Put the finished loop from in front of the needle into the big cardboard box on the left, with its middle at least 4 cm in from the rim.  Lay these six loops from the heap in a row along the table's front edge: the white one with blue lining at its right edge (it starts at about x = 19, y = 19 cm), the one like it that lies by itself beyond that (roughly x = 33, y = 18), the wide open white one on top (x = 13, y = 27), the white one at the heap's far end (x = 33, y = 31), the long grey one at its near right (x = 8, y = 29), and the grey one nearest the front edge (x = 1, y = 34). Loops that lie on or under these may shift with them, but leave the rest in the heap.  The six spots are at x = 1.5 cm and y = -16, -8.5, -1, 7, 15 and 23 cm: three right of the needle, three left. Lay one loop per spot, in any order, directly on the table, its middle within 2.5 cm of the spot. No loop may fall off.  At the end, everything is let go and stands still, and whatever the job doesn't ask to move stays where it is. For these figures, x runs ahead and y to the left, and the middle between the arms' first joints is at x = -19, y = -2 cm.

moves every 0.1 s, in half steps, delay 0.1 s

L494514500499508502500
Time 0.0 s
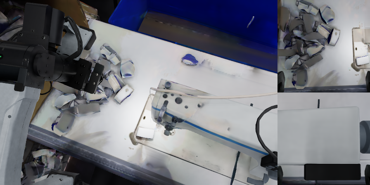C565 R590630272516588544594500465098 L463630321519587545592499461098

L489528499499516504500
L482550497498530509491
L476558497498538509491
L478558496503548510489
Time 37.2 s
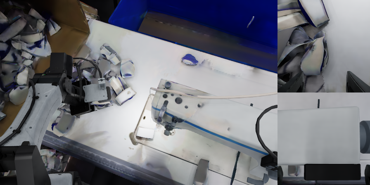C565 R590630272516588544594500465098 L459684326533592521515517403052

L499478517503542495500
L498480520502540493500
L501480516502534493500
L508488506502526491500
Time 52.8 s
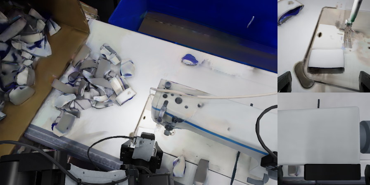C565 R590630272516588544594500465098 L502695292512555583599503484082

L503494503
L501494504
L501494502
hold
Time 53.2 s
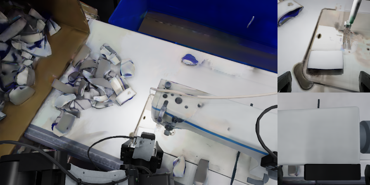C565 R590630272516588544594500465098 L503694292513554583599502484082

hold
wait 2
L505508515505502496500
L509520531511502497500
L511528536511502497500
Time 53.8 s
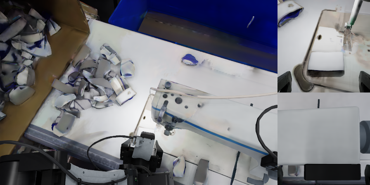C565 R590630272516588544594500465098 L502695293513552584599502484082

L521530533511504497500
L525524528506506494500
L526520523504506493500
L525520522502504493500
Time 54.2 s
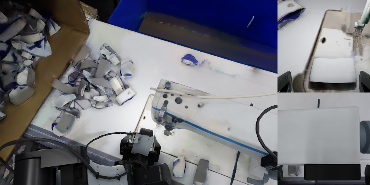C565 R590630272516588544594500465098 L502700299512548587599504484082

L524526518500504494500
L520522511498506494500
L518514503496506495500
L518508499496506495500
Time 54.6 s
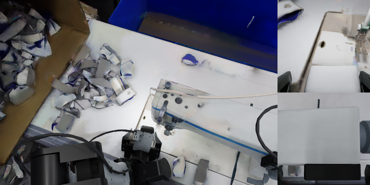C565 R590630272516588544594500465098 L502702302512546588599504485082

L518510497494506495500
L513512496493504498495
L513512496493504498495
L511512495493504498494
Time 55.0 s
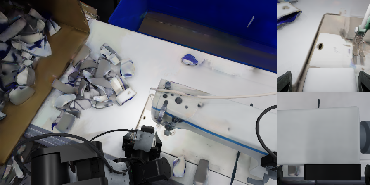C565 R590630272516588544594500465098 L503702302513546588599502484079

L510508497495504497494
L510504497497502497494
L506502500499502498494
L504500501500500500494
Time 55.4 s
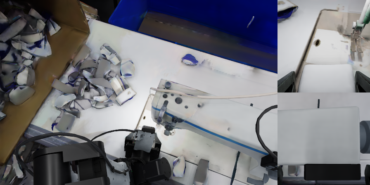C565 R590630272516588544594500465098 L504703302515547587598501483071

L502500499500500500494
L500500500501500502494
L500500500501500502494
L500500500501500502494
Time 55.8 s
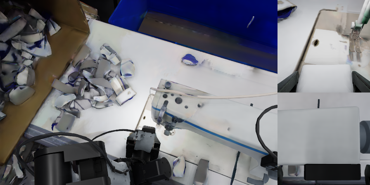C565 R590630272516588544594500465098 L505703302515547587598501482062

L500500500501500502494
L500500500501500502494
L498500501501500502494
L498500499501500502495
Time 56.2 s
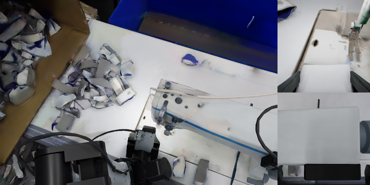C565 R590630272516588544594500465098 L505703302515547587598501482058

L498500499501500502495
L488480489500500500507
L479462479
L473446473
L470440469
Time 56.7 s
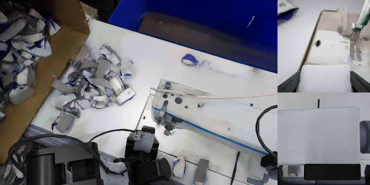C565 R590630272516588544594500465098 L504699300516548586598500481058

L469464480
L472482492502494506500
L481492499504494505500
L490488501504494501500
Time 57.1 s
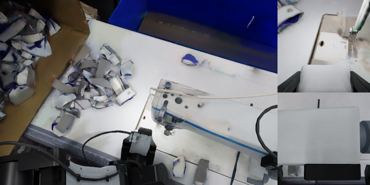C565 R590630272516588544594500465098 L500696297515550585598503481058

L496484501505496496500
L499484502506496494500
L501484502506496494500
L501486502505498494500
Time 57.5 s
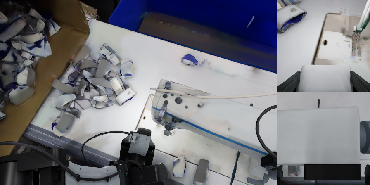C565 R590630272516588544594500465098 L500696297514549586598503482058

L501492502
L502494501
hold
hold
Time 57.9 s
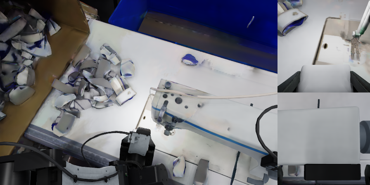C565 R590630272516588544594500465098 L500694297514548587599502483058

hold
L480488508498496501500
L460474519498494501500
L437464527494492502500
L418470533492490507500
